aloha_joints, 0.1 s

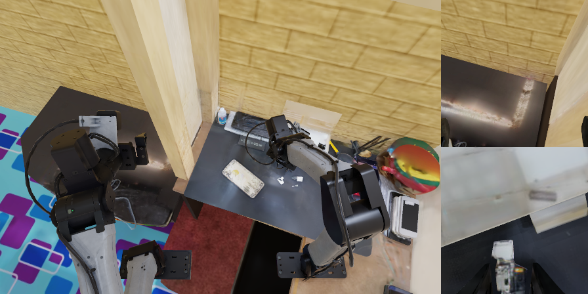R joints 16 102 57 -32 18 49, 345 -187 15, 30 -25 -92, -58 -81 3, 30. L joints 18 52 65 -48 15 9, 274 271 299, 83 -1 -55, 0 -100 1, 98. Camera -12 33 868, 42 1 -91, 0 -100 -1
[0.308, 0.903, 1.131, -0.841, 0.262, 0.160, 1.00, 0.281, 1.772, 0.998, -0.564, 0.321, 0.858, 0.31]

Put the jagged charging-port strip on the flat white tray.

[0.308, 0.903, 1.131, -0.841, 0.262, 0.160, 1.00, 0.281, 1.772, 0.998, -0.564, 0.321, 0.858, 0.26]
